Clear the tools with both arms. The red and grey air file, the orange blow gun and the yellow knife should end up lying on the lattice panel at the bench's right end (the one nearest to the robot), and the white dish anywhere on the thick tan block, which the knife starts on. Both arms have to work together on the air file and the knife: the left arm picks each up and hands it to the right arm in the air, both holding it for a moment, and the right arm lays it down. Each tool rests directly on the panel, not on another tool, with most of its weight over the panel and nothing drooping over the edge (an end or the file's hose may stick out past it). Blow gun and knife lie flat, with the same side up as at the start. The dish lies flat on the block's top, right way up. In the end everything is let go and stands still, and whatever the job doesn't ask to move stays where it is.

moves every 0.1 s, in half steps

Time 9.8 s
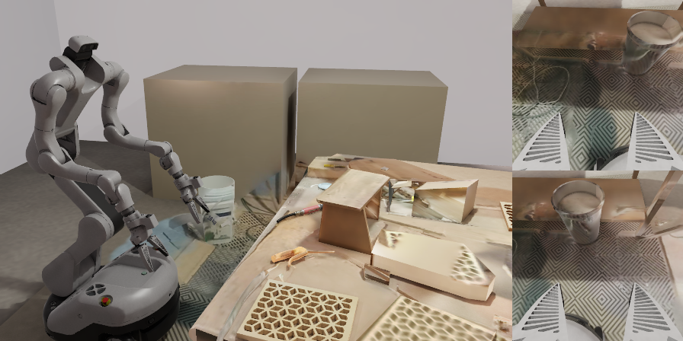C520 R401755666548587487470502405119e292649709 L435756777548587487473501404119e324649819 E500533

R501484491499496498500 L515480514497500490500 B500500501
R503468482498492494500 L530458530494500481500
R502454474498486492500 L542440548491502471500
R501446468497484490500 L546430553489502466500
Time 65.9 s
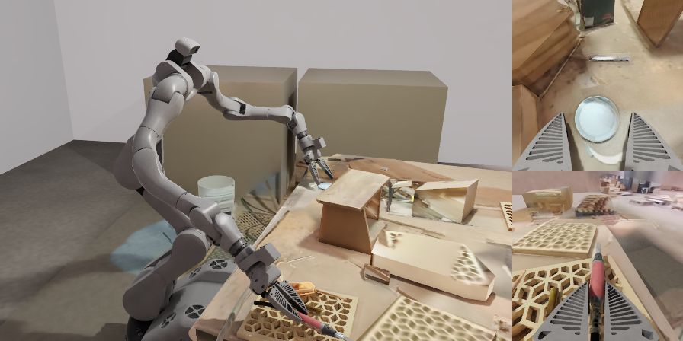C520 R536701510570553452443500418025e416630604 L591707780544581462435500424110e474612823 E500533

R507522495 L506526499
R509516494 L506522499
R508510497 L504516499
R506506497 L502514500
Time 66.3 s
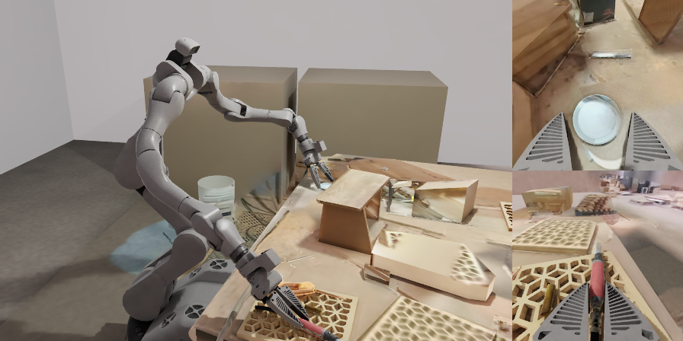C520 R537705509570553452443501418025e419631605 L591710779544581462435499424110e475614821 E500533

R504502497500500500527 L502510502502500500466
R502502500500500500527 L501506504502500500467
R502502500500498500521 L500504502502500500483
hold
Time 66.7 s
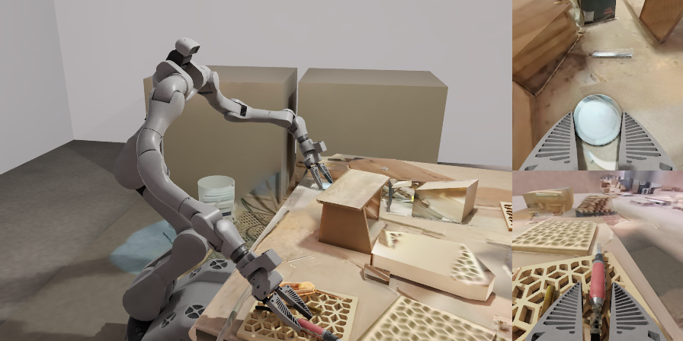C520 R538705509570553452444501417050e420632605 L592711779544581462435500424081e475614821 E500533

hold
L498504502
L498502502500502502506
R494488503 L498488500
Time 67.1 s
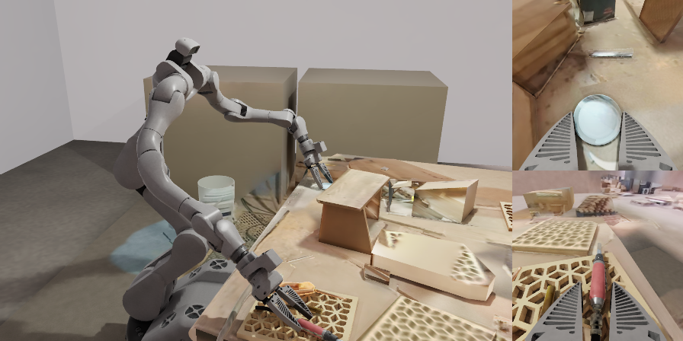C520 R538704509570553453444501417050e419631605 L592711779544582462435500424081e475613821 E500533

R491476506 L498474500
R483456509 L500446500
R478446512 L500428500
R473438517 L500418500
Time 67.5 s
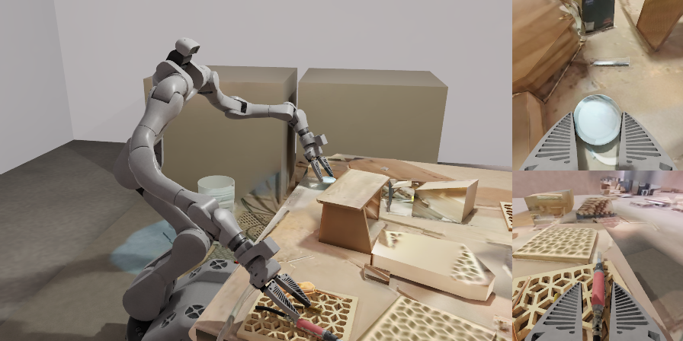C520 R536694510571552452443501418050e412628603 L592700780544582463435500424081e475610823 E500533

R471436519 L498414498
R473450519 L500424498
R477462516 L500436498
R485484509 L500464498
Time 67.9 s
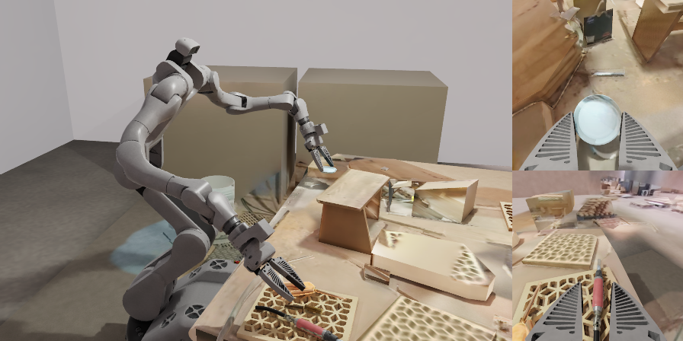C520 R532683513571552452444501417050e404623601 L592688780544582463435500424081e475605826 E500533

R493498505 L500484498
R496502501 L499496496
L499496496
L497496496
L497498496
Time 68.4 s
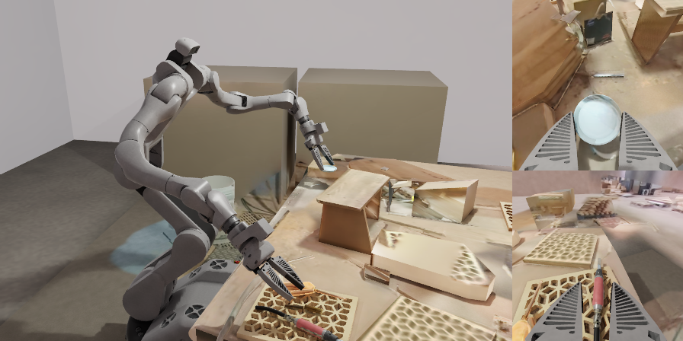C520 R532683514570553453444500417050e403623601 L592687780544582463435500424081e475605826 E500533

hold
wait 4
L516498556500484500500e492498503
L538492680502454498500e480492512
L535496778502430500500e471486519
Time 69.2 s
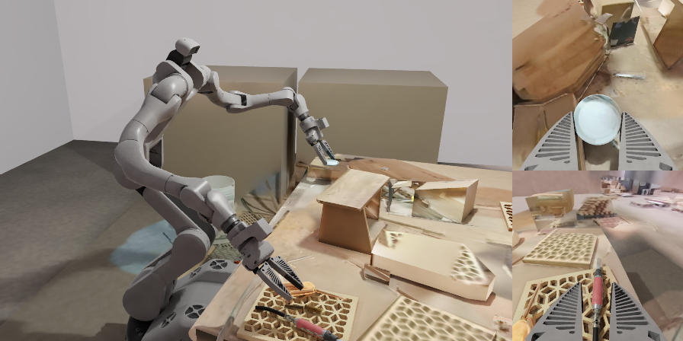C520 R531683513570553452444501417050e403623601 L597684802552581472451501413081e473604827 E500533

L505508741501440504500e476486514
L491512618501472504500e489494506
L495508527500494502500
L499504504
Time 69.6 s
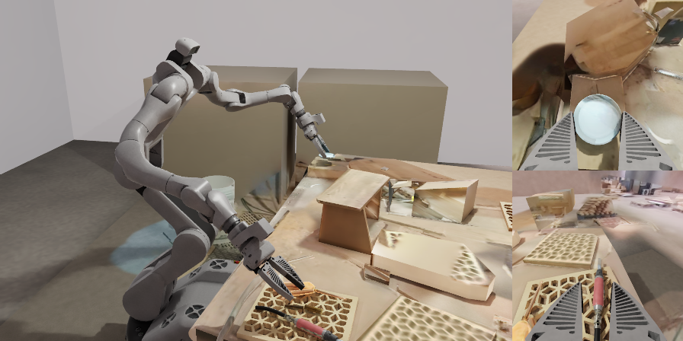C520 R532683514570553453444501417050e403623601 L597685824555582482469500405081e470602829 E500533

L501502504
L501502504
L501502504
L498504502
L500502502
hold
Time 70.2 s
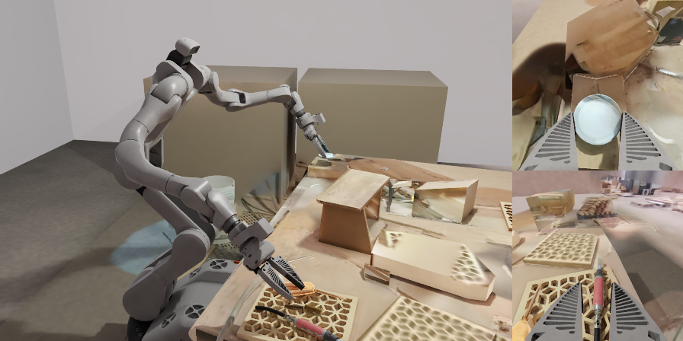C520 R532683514570553453444501417050e403623601 L597685825555582482469500405081e470602829 E500533

hold
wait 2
L498512500
L496524499
L494528499
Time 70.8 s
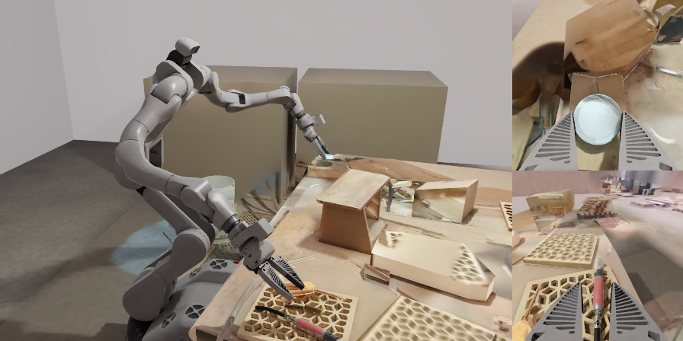C520 R532683514570553453444501417050e403623601 L597687824555582482469500405081e470603829 E500533

L496528501
L498532502
L500524502
L502518502
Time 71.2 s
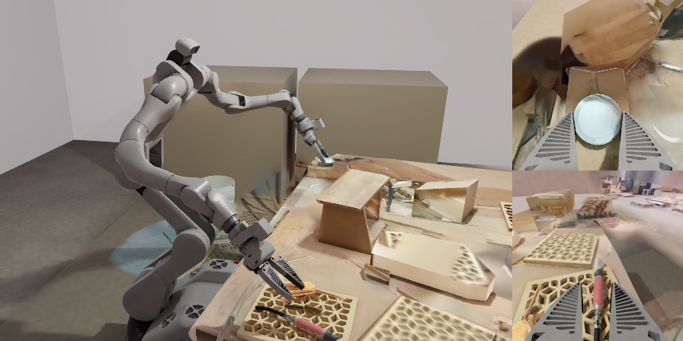C520 R532683514570553453444501417050e403623601 L596692824555582482469500405081e470605828 E500533

L504518501
L504516501
L502512502
L502504502500498498528
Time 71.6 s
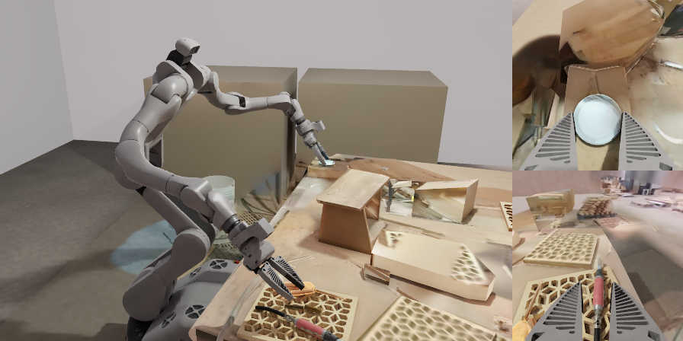C520 R532683514570553453444501417050e403623601 L597695824555582482469500405086e470606827 E500533

L502502502500498500528
L500500502500500500519
hold
hold
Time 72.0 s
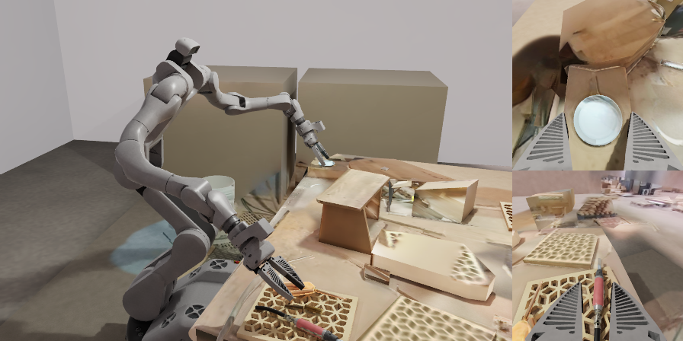C520 R532683514570553453444501417050e403623601 L597695824555582482469500405108e470606828 E500533

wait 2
L496482503
L492466503
L488440500
L482424499
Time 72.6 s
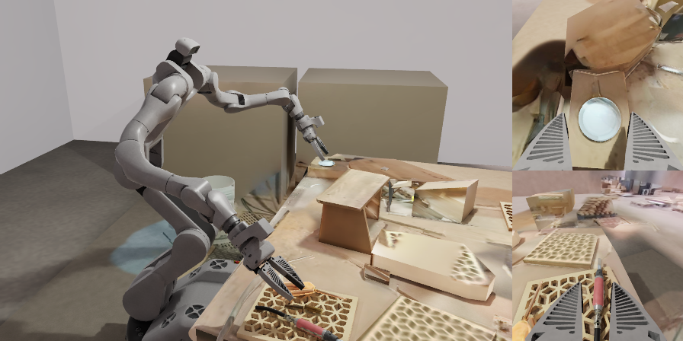C520 R532683514570553453444501417050e403623601 L595686825555581482470500405108e468604829 E500533

L482428501
L484440501
L489468498
L495490497
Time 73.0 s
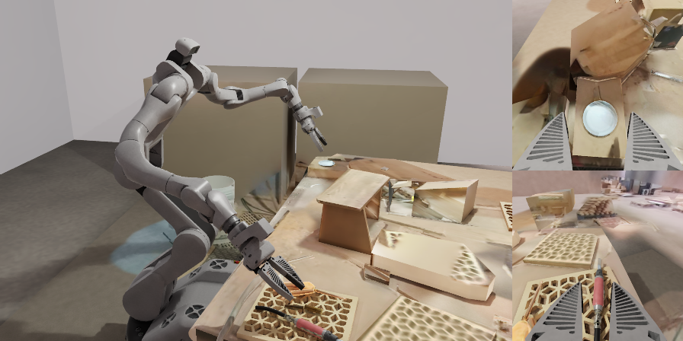C520 R532683514570553453444501417050e403623601 L593676826555582483470501405108e466599832 E500533

L497502494
L499498494
L499498494
L499498494
L499500496
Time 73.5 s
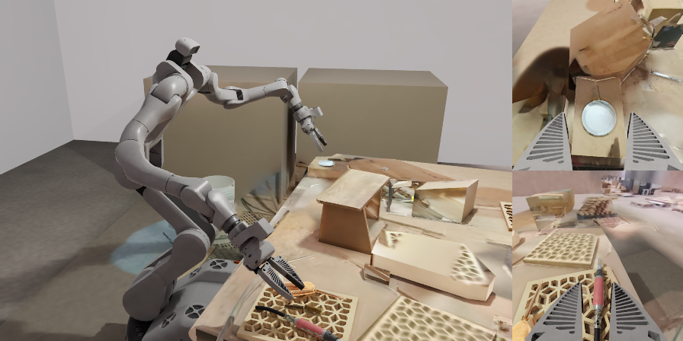C520 R532683514570553453444501417050e403623601 L593676826555582482469500405108e466599832 E500533

hold
hold
hold
hold
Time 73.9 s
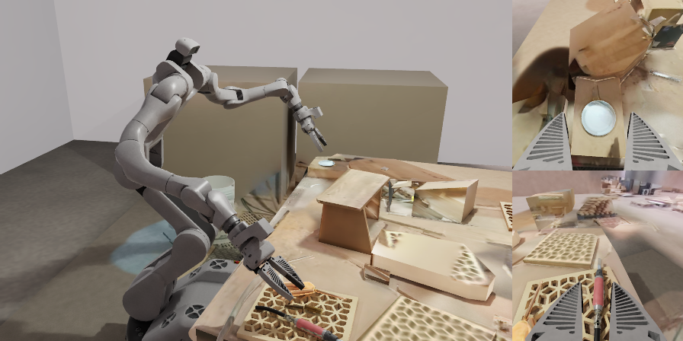C520 R532683514570553453444501417050e403623601 L593676826555582482469500405108e466599832 E500533

hold
hold
hold
hold
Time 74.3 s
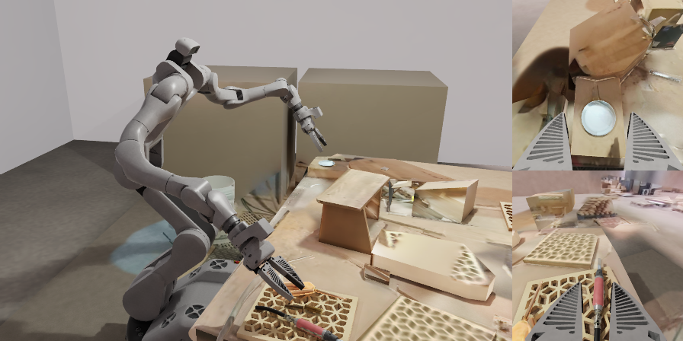C520 R532683514570553453444501417050e403623601 L593676826555582482469500405108e466599832 E500533

hold
hold
hold
hold
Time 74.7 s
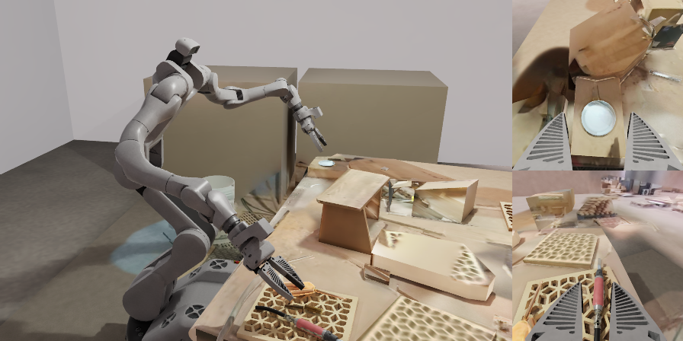C520 R532683514570553453444501417050e403623601 L593676826555582482469500405108e466599832 E500533

done
